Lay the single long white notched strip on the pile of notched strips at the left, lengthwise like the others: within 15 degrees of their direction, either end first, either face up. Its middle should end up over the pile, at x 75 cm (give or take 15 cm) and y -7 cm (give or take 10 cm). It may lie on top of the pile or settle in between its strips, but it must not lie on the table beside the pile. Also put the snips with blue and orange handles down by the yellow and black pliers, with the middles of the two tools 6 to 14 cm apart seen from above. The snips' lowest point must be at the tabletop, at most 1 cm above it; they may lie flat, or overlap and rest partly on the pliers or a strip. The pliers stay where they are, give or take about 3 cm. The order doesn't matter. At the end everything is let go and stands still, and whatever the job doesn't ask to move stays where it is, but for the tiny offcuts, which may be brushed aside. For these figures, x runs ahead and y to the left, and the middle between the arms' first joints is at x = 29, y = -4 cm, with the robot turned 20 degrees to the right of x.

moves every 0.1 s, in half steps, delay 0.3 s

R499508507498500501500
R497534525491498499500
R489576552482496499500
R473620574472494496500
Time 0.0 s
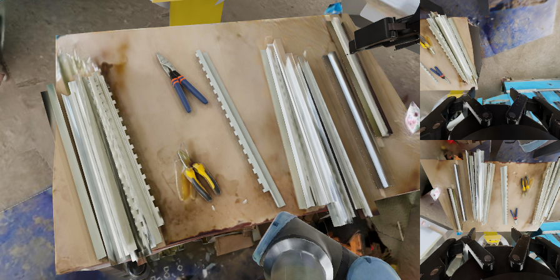C562 R579590345489588546403500477087 L383589301490587547402500479088

R448660587467494494500
R420692588465492489500
R393716576466492482500
R370730553468490476500
R362728523473490472500
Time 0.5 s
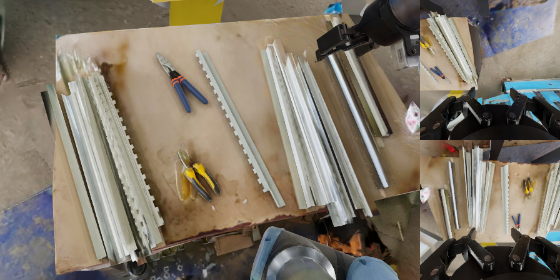C562 R575609357490594533403499474087 L383589301490587547402500479088

R367716498479488472500
R382686478486490473500
R409644469493490477500
R444590476496494486500
R477540488498496494500
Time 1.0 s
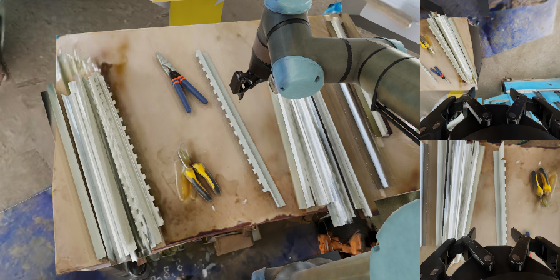C562 R544663367508599509407511466087 L383589301490587547402500479088

R495510498
hold
hold
hold
hold
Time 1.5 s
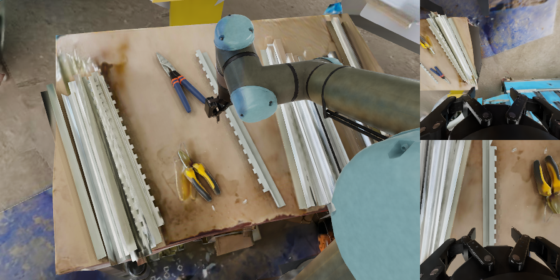C562 R535678363516599507409517462087 L383589301490587547402500479088

R502512499500500500461
R506524500500500500461
R511532500500500500461
R512528502500500500476
R509528501500500500492
R507530501
R504528500
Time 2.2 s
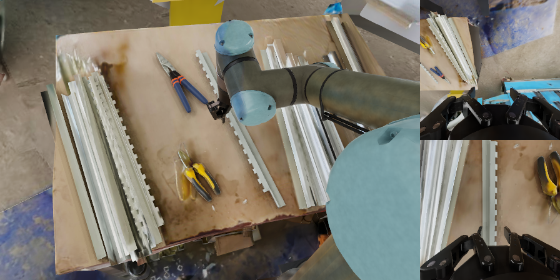C562 R536682363516599507409517462052 L383589301490587547402500479088

R505522502
R503516501
R503510501500500500460
R502504499500500500460
R502500499500500500460
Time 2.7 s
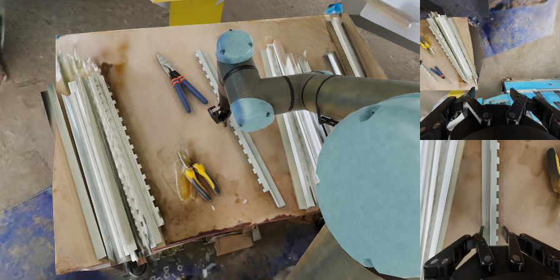C562 R537688364516599507409517462048 L383589301490587547402500479088

R502500499500500500468
R500500500500500500484
R500500500500500500487
R500500500500500500487
R500500500500500500487
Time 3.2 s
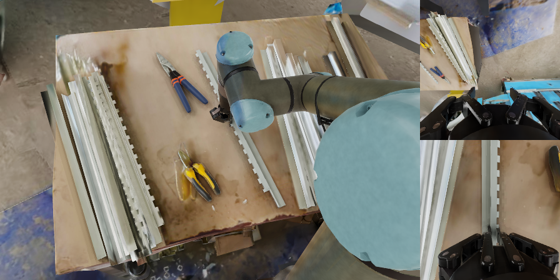C562 R537689364516599506409517461014 L383589301490587547402500479088

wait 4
R500468500
R500438500
R475410493
R450408484
R455438486
R481472495
hold
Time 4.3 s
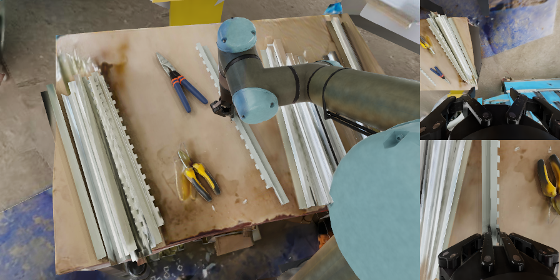C562 R537680363516599506409517461014 L383589301490587547402500479088

hold
R481498501
R426498499
R346498489500496500490
R274500467500494500490
R234504434500492500490
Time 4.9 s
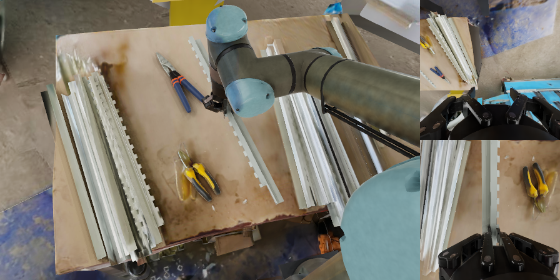C562 R529673361516599506409517461014 L383589301490587547402500479088

R221510400500494500490
R242514377500494500490
R295514378
R368512408500496500490
R442506455
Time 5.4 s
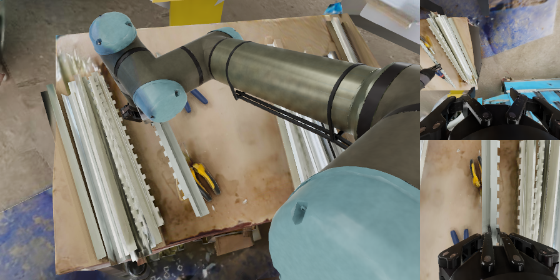C562 R482673352516599507411517458014 L383589301490587547402500479088

R486502488
hold
hold
hold
R500512500
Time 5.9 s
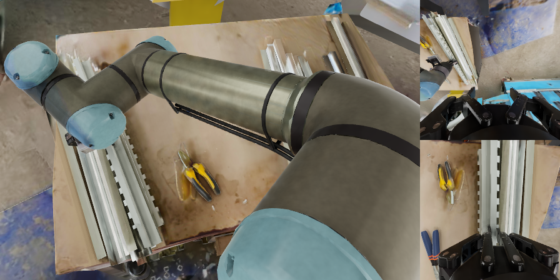C562 R454675334515599508412517456014 L383589301490587547402500479088

R500524500
R500528500
R503524501
R503520501
R503516501
R503510501
R503504501500500500540
R501502502500500500540
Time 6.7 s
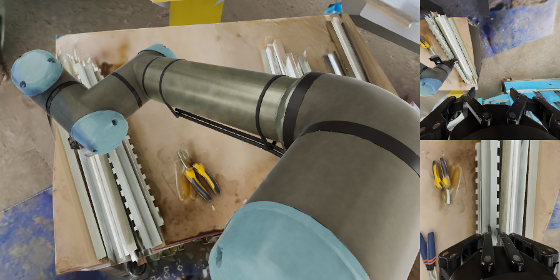C562 R454680334515599508412517456014 L383589301490587547402500479088

R500502500500500500540
R500502500500500500540
R495470498500500500532
R490438496500500500519
R506408519500500500506
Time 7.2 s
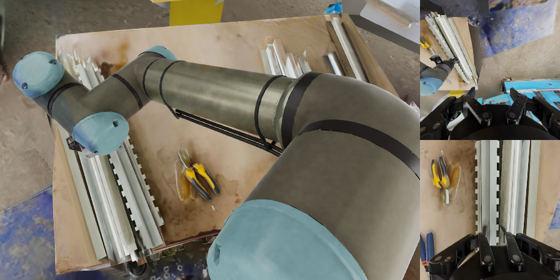C562 R454681335515599508412517456043 L383589301490587547402500479088

R525404544
R526436541
R510470518
hold
hold
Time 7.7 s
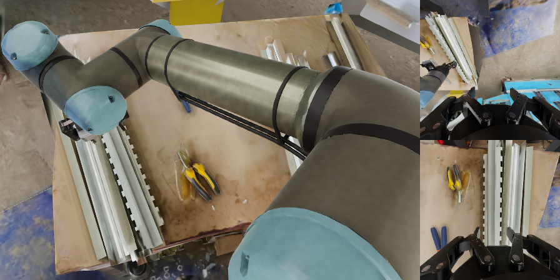C562 R456667339516599507412517456069 L383589301490587547402500479088

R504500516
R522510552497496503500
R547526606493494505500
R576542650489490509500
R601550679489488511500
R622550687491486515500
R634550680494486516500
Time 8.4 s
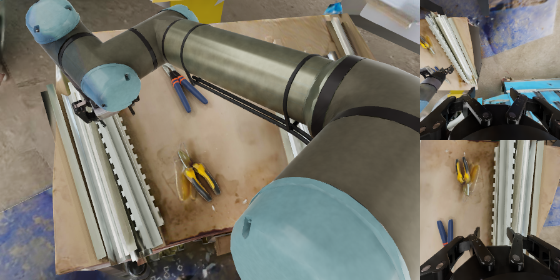C562 R462667351513599505413514453069 L383589301490587547402500479088

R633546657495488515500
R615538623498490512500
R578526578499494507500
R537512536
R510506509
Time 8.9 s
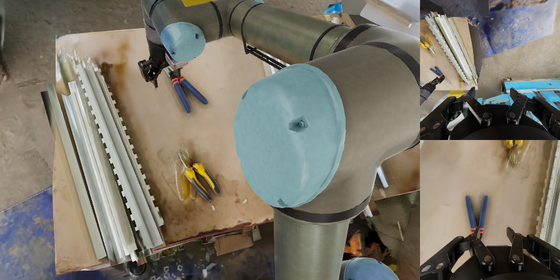C562 R490678390502600500417502444069 L383589301490587547402500479088

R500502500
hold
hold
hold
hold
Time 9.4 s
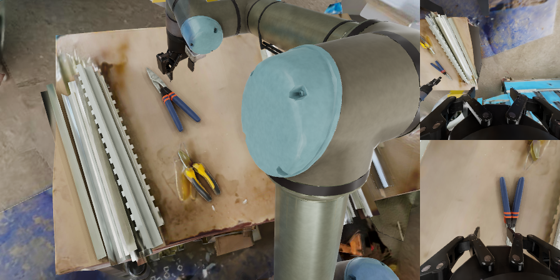C562 R497680397500600500418500442069 L383589301490587547402500479088

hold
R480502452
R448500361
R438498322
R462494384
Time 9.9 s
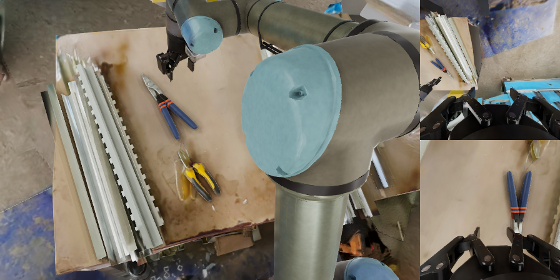C562 R497680397500600500418500442069 L383589301490587547402500479088

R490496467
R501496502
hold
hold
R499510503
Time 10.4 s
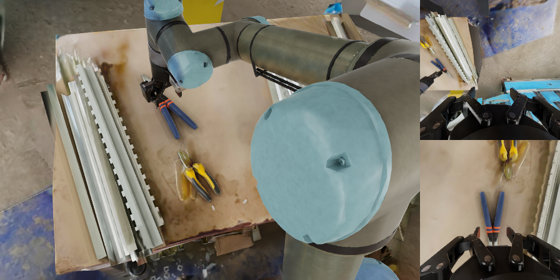C562 R489680373500600499418500442069 L383589301490587547402500479088

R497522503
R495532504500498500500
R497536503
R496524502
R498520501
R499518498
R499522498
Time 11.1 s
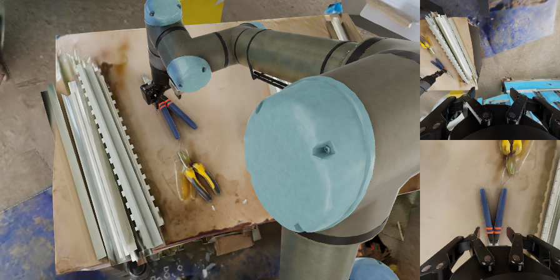C562 R488685374500600500419500442069 L383589301490587547402500479088

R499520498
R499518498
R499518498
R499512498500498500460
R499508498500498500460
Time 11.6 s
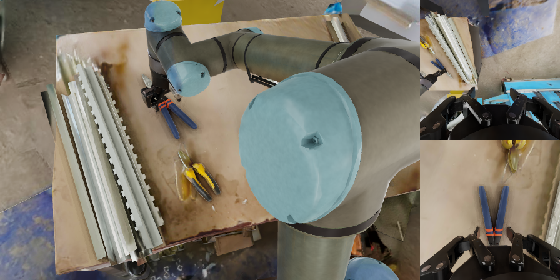C562 R488689374500600500419500442069 L383589301490587547402500479088

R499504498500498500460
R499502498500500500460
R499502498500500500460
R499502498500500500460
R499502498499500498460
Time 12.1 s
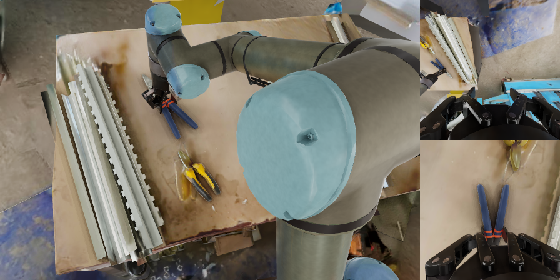C562 R488690374500600500419500441044 L383589301490587547402500479088

hold
hold
hold
hold
R501474497
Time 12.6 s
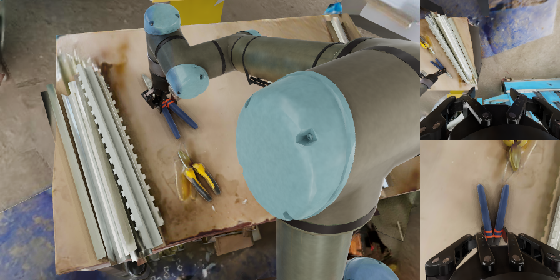C562 R488690374500600500419500441044 L383589301490587547402500479088

R501444497
R516418487
R533414475
R529446477
R513476490
R501498502
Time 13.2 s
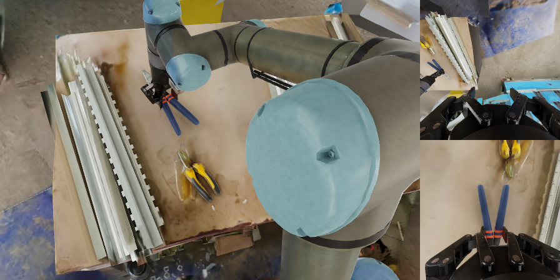C562 R489681373501600499419500441044 L383589301490587547402500479088

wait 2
R514500492
R553502467
R599508430
R629512400
R631520384
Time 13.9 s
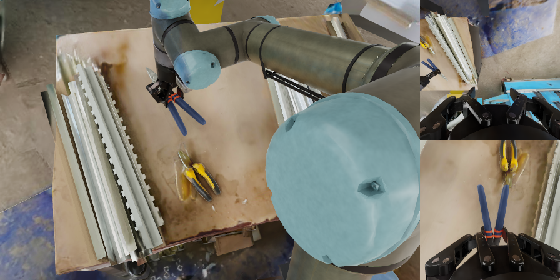C562 R494677369501600499419500441044 L383589301490587547402500479088

R612522390501502502490
R575518421
R532506463
R508498492
hold
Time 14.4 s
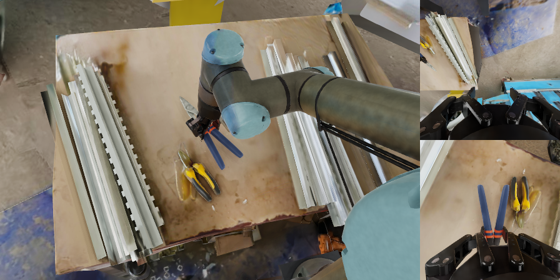C562 R519681347500600499419500441044 L383589301490587547402500479088

hold
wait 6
R500512500
R500524500
R500536500
R501538497
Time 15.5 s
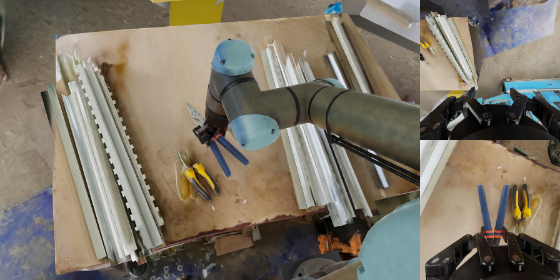C562 R522682344500600500419500442044 L383589301490587547402500479088

R501526497
R501522497
R501518497
R501518497
R501512497
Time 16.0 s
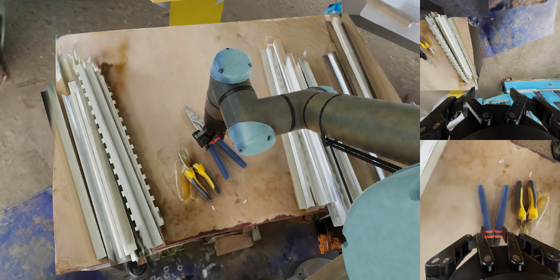C562 R522687344500600500419500442044 L383589301490587547402500479088

R501508497500500500524
R501506497500500500524
R501504497500500500524
R499502498499500498519
R499470498499500498506
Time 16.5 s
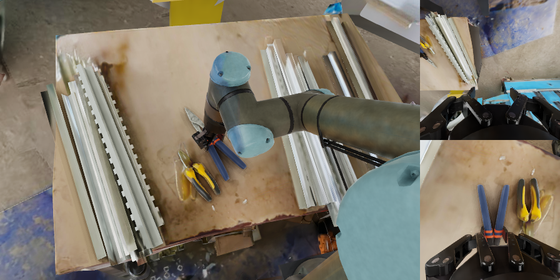C562 R522690344500600500419500442047 L383589301490587547402500479088

R501438497
R502398499
R500382500
R500368500
R499368498
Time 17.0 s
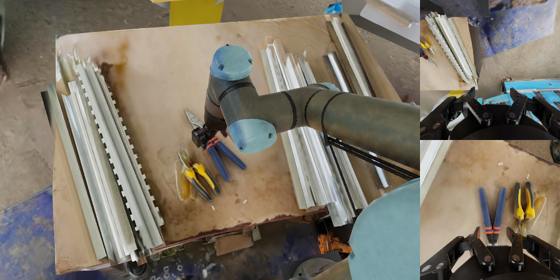C562 R522683344500600500419500442068 L383589301490587547402500479088

R501416497
R499464498
R501502497
hold
hold
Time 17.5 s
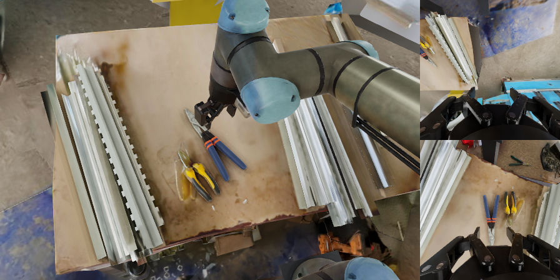C562 R522658344500600500419500442068 L383589301490587547402500479088

hold
hold
hold
hold
hold
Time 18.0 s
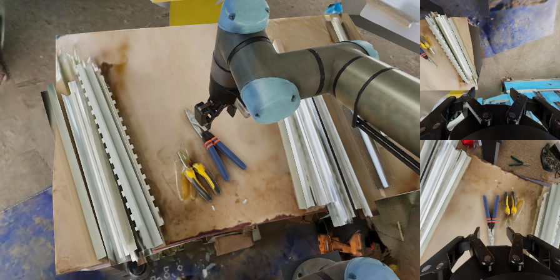C562 R522658344500600500419500442068 L383589301490587547402500479088

hold
hold
hold
hold
hold
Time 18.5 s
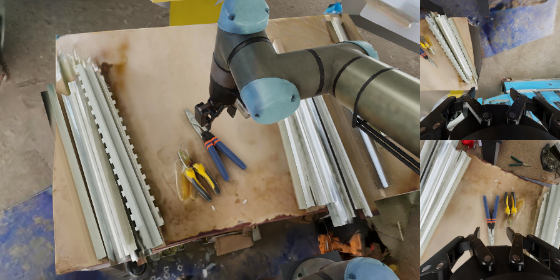C562 R522658344500600500419500442068 L383589301490587547402500479088

done
